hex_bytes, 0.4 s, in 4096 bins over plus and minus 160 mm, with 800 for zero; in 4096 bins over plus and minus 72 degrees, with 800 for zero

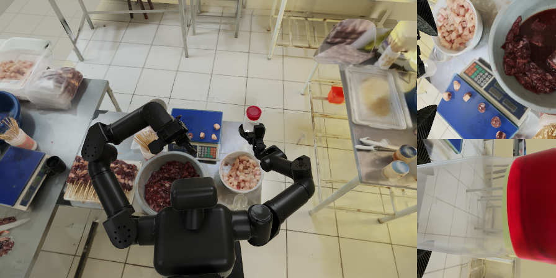R 239 1268 861, -12 29 95, 99 -1 13, 90. L -93 1032 588, 23 93 29, -51 -14 85, 94. Camera 1427, -1 86 51, 100 1 0

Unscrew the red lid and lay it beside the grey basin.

7FD8008038008008007AC800800800800800800012
